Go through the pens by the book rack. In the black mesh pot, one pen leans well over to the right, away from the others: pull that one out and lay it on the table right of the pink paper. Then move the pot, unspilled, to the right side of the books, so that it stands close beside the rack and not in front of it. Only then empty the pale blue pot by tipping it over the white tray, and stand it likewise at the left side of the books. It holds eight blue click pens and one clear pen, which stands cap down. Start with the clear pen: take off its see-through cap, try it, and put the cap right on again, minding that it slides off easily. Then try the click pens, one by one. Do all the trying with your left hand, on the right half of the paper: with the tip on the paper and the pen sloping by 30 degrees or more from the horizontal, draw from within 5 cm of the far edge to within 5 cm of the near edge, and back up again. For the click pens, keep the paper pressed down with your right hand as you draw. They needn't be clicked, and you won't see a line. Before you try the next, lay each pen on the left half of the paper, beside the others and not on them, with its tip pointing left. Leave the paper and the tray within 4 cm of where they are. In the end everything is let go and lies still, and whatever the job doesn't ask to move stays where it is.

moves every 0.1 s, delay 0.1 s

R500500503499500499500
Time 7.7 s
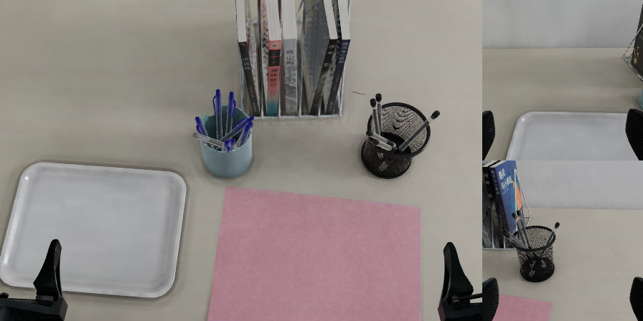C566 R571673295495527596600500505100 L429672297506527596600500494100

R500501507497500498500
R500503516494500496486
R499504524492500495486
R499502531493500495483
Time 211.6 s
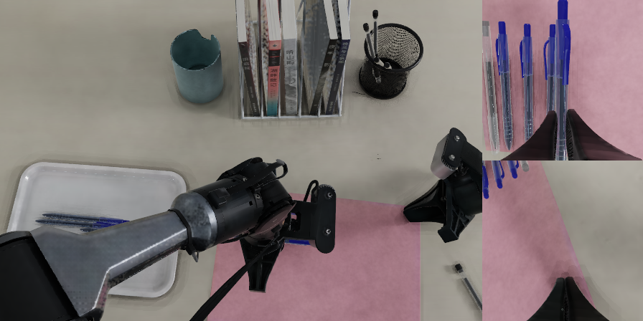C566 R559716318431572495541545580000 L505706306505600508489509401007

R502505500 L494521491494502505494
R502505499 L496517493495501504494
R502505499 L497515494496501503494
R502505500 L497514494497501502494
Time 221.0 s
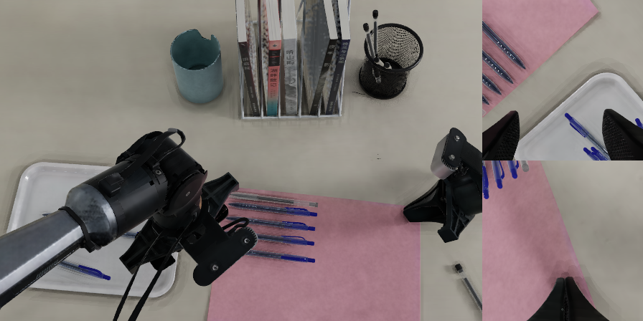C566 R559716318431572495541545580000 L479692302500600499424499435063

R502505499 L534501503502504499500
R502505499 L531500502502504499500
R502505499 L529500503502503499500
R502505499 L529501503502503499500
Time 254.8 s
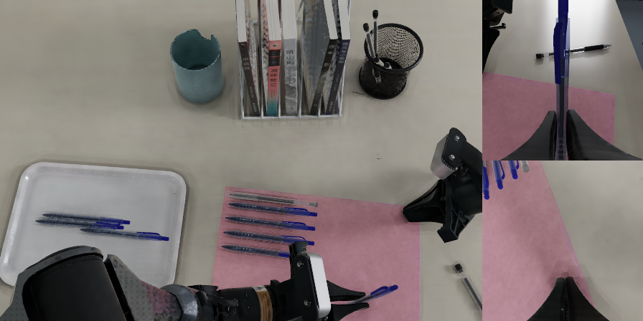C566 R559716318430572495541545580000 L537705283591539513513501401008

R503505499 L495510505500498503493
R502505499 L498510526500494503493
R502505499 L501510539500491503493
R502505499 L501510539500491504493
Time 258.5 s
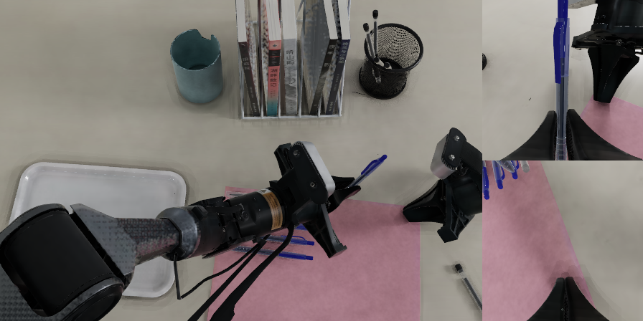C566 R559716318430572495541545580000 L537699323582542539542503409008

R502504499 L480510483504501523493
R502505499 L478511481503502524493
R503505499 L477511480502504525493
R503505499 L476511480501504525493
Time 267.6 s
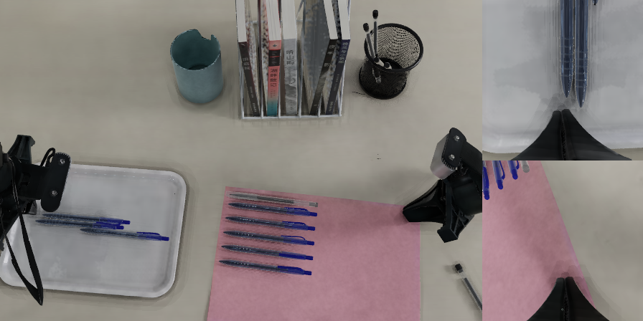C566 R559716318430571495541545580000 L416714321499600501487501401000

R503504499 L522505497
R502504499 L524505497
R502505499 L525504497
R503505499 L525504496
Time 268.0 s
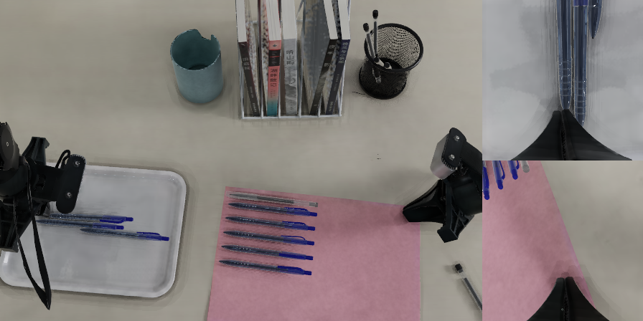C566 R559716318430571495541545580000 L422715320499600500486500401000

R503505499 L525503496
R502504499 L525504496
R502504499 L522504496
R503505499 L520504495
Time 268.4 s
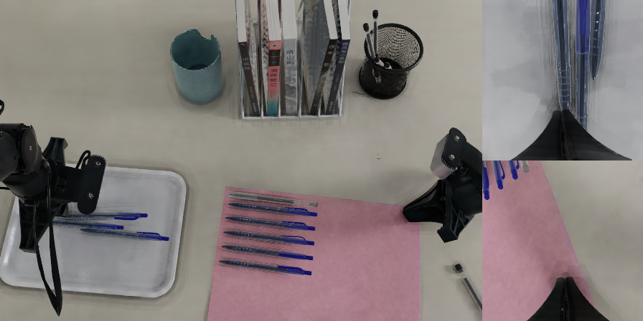C566 R559716318430571495541545580000 L429715320499600501487501401000

R503505499 L514501495
R503505499 L509498494499500500500
R503505499 L506484493499500500514
R503504499 L504471493499499500511
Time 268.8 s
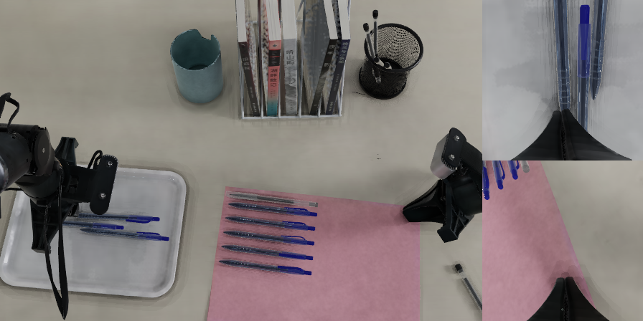C566 R559716318430571495541545580000 L432714320499600502487502401000

R503505499 L505456490499498500540
R503505499 L507448489499498500537
R503505499 L507455489499498500540
R503505499 L506467489498498500523
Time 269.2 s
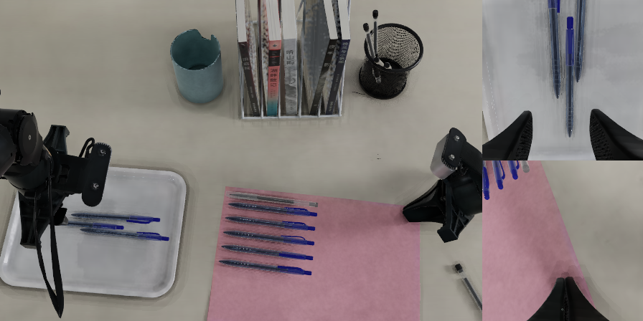C566 R559716318430571495541545580000 L433701318500600502488502401043

R503504499 L505483492498499500509
R502504499 L504494495
R503505499 L503499498
R503505499 L502500499
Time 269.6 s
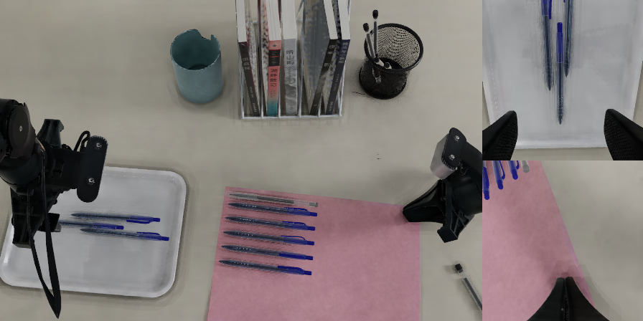C566 R559716318430571495541545580000 L434692316500600501490501401066

R503505499 L502500500
R503505499 L502500500
R502504499 L502500500
R502504499
R503505499
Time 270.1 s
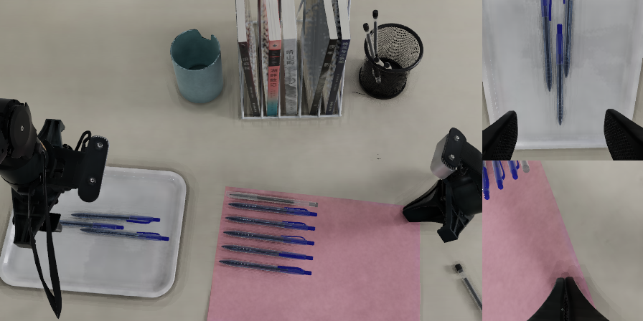C566 R559716318430571495541545580000 L435692316500600501490501401066

R503505499
R503505499
R503504499
R502504499
R503505499 L496508501500499500490
R503505499 L493515502501499500490
R503505499 L487527502501500500471
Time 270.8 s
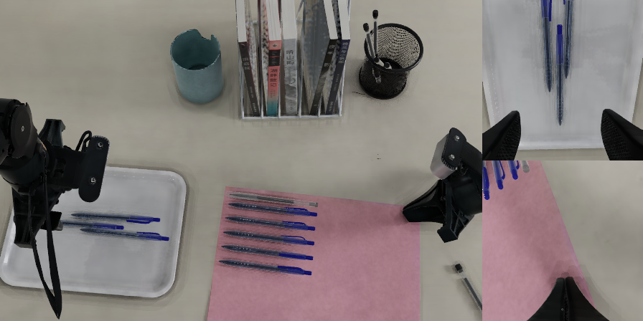C566 R559716318430571495541545580000 L435693316500600501490500401059

R503505499 L482538503500500500475
R503504499 L483535503500500500488
R503504499 L485537503501501500486
R503505499 L486540502501501499487
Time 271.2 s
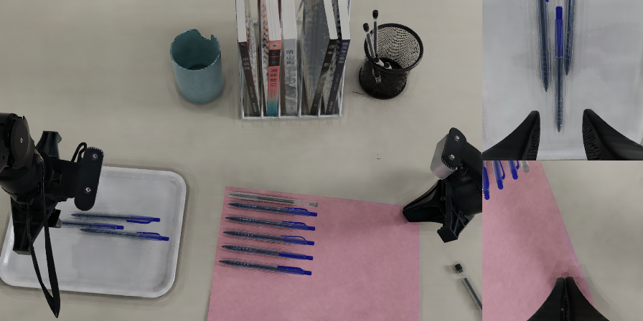C566 R559716318430571495541545580000 L431702316499600500490500400029

R503505499 L489533502501501499494
R503505499 L493529501
R503505499 L497526501
R503505499 L499522500
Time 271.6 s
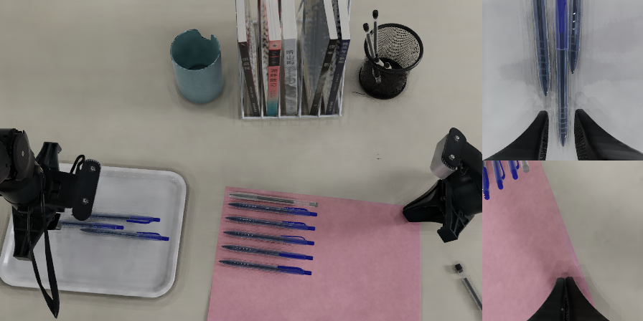C566 R559716318430571495541545580000 L428712317499600501488500401020

R503504499 L499516499
R503504499 L499510499
R503505499 L499507498
R503505499 L499505498
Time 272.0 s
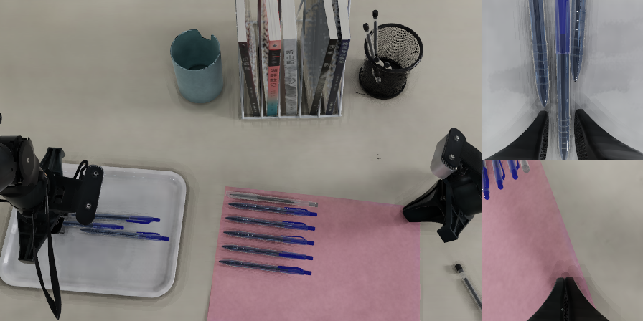C566 R559716318430571495541545580000 L427716317499600501488501401020

R503505499 L500505498
R503505499 L499505498
R503505499 L499505498
R503504499 L499504498499499500480
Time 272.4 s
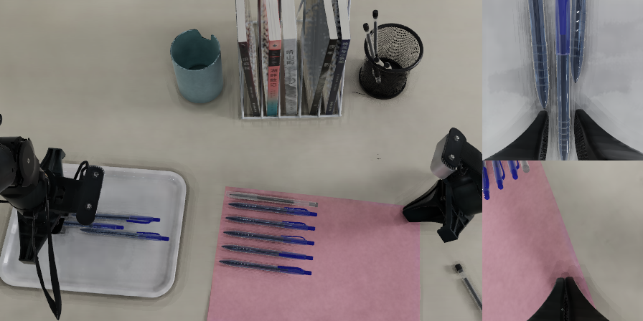C566 R558716318430571495541545580000 L428716317500600501489501401020

R503504499 L499503499499499500480
R503505499 L500503501500499500493
R503505499 L500503501500500500493
R503505499 L500503501500500500493
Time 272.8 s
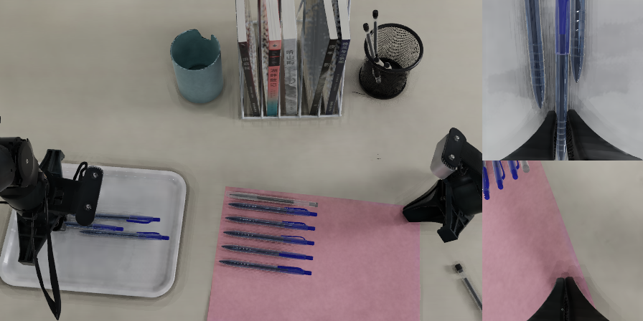C566 R558716318430571495541545580000 L427716316500600500489500401007

R503505499 L499496500
R503505499 L499490500
R503504499 L508482501503501501493
R503504499 L517473502506502501493
R503505499 L529474502510502501493
R503505499 L538480501512502500493
R503505499 L542485502514502499493
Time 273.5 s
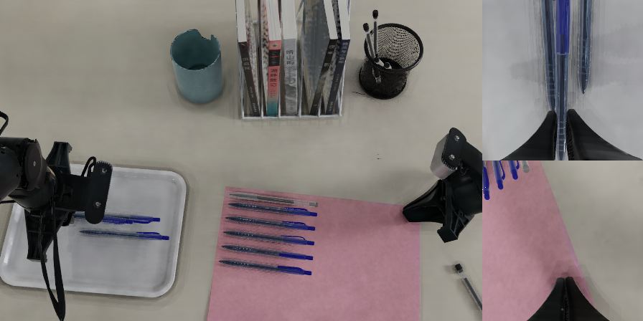C566 R558716318430571495541545580000 L434711317500600508488508401007

R503505499 L529489504511501499493
R503505499 L530489506512500497493
R502504499 L535489505512501495493
R503504499 L543488505514501494493
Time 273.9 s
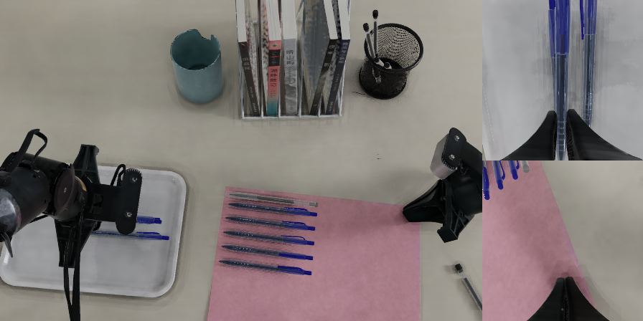C566 R558716318430571495541545580000 L443709317502598518488518402007

R503505499 L533489505512501495493
R503505499 L534488506511499493493
R503505499 L538488506511499490493
R503505499 L544487505511499488493
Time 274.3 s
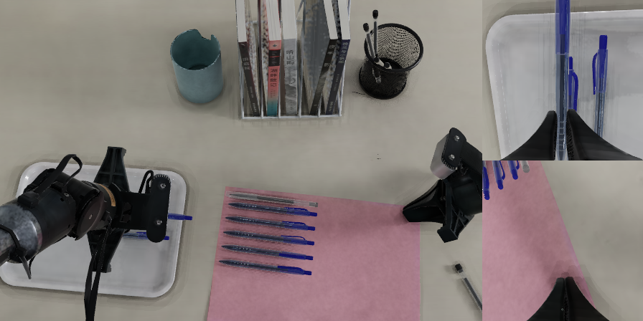C566 R558716318430571495541545580000 L454708318507595529489530405007

R503505499 L533488504509499491493
R503504499 L530488504508499491493
R503505499 L529489504506499491493
R503505499 L529489504506499491493
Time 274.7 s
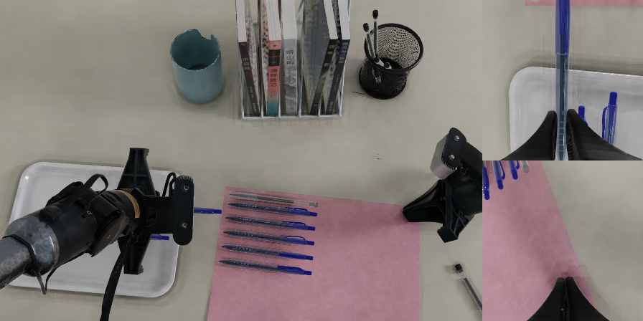C566 R558716318430571495541545580000 L467706319517591538495539408007

R503505499 L526490504505499492493
R503505499 L523492503504499493493
R503504499 L519493503504500494493
R502504499 L516493503503501495493
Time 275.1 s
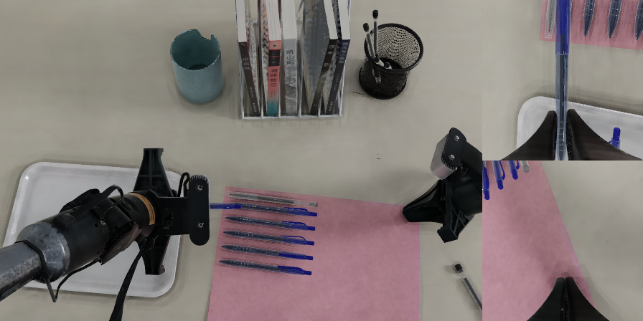C566 R558716318430571495541545580000 L474705319524588542500543410007

R503505499 L514493503503501496493
R503505499 L514494502502501496493
R503505499 L515493502502500495493
R503505499 L515492503503500495493
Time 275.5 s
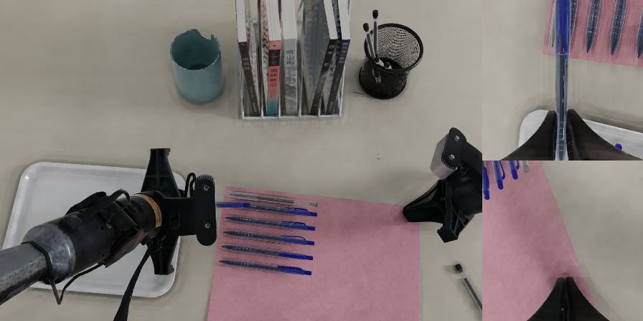C566 R558716318430571495541545580000 L477705319527586543502544410007

R503504499 L513492503503500496493
R503504499 L510493502502500497493
R503505499 L507493502
R503505499 L506494502
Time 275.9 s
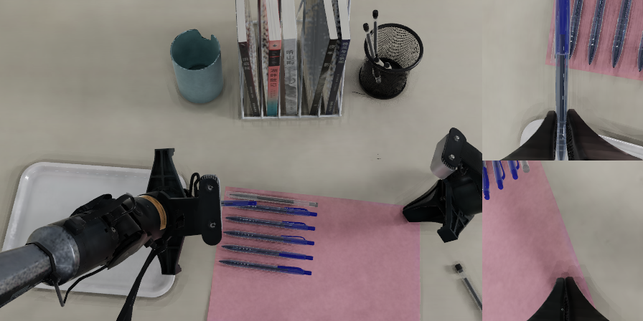C566 R558716318430571495541545580000 L479705320529585544504545411007

R503505499 L506494502
R503505499 L506493502
R503504499 L505494502
R503504499 L503495502
R503505499 L501496501
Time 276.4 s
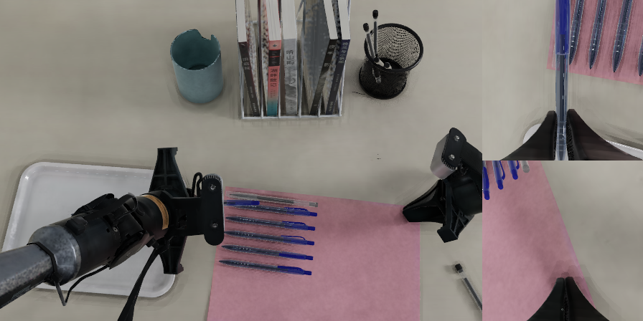C566 R558716318430571495541545580000 L480704320530585544503545411007

R503505499 L501497501
R503505499 L500498500
R503505499 L500498500
R502504499
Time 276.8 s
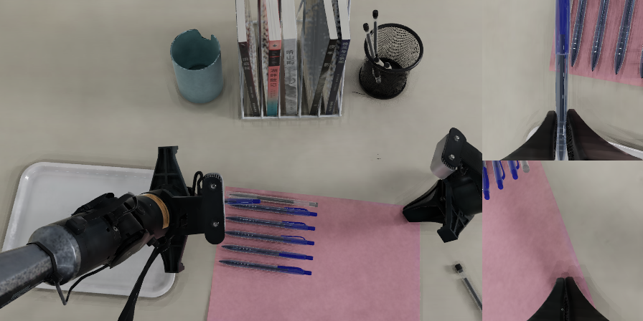C566 R558716318430571495541545580000 L480703320530584545503546411007

R503504499
R503505499
R503505499
R503505499 L507501500500499498493
R503505499 L514501500500499495493
R503504499 L528501502500497489493
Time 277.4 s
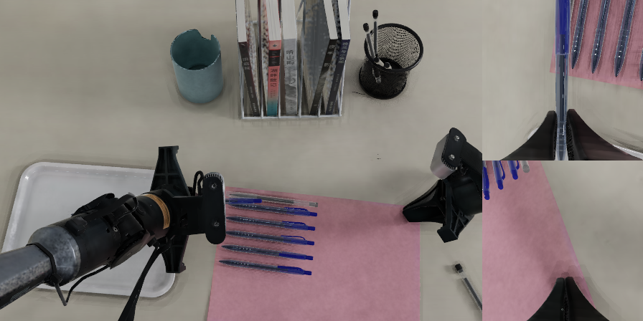C566 R558716318430571495541545580000 L481703320531584545504546411007

R503504499 L539502503500497485493
R503505499 L536502503499497486493
R503505499 L538502503498496484493
R503505499 L540502503497495483493
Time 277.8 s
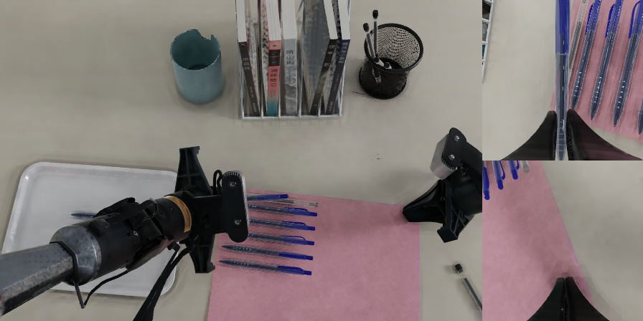C566 R558716318430571495541545580000 L492703320541579546513545411007

R503505499 L537502503497496485493
R503504499 L538501502496497484493
R502504499 L541501503495497482493
R503505499 L535502502496498485493
